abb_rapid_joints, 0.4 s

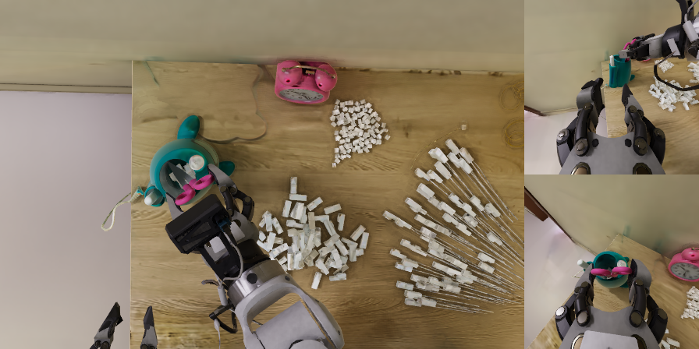R joints -57 -104 52 -63 -85 6 28, 540 170 145, 73 51 -46, 56 -83 -3, 61. L joints 119 -87 -94 -115 87 -11 4, 375 243 167, 98 -14 -17, -14 -99 0, 30. Camera 612 150 949, -7 -9 -99, 1 -100 9
T_ROB_R: MoveAbsJ [-57.5,-104.0,52.3,-63.2,-84.6,5.9,28.0], vmax, fine, tool0;
T_ROB_R: g_MoveTo 60.7;
T_ROB_L: MoveAbsJ [119.1,-87.4,-93.6,-115.0,87.1,-10.6,3.8], vmax, fine, tool0;
T_ROB_L: g_MoveTo 29.9;

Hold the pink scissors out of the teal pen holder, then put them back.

T_ROB_R: MoveAbsJ [-57.0,-103.3,51.4,-63.2,-84.1,6.2,28.0], vmax, fine, tool0;
T_ROB_R: g_MoveTo 19.9;
T_ROB_L: g_MoveTo 30.0;
